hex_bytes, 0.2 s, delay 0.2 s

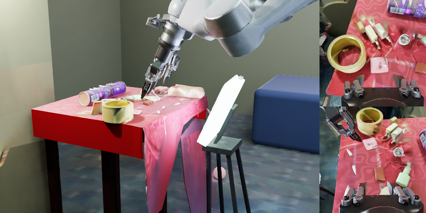R -3 268 1381, -34 82 -46, -83 -3 56, 44. L -46 279 1216, -41 91 10, 25 1 97, 64. Camera 347, 0 26 97, 100 0 0

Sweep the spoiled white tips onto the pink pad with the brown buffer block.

81C83082284E7BD7BF8D27FF7FE801800800800498
